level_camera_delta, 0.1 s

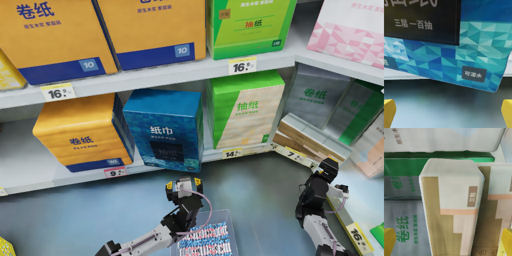R 496 816 450, 67 1 74, 0 100 -2, 94. L -89 862 425, -13 22 97, 99 2 13, 94. Camera 936, -5 76 64, 100 6 0

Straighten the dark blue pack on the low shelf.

R515501508 L499512523500500501500
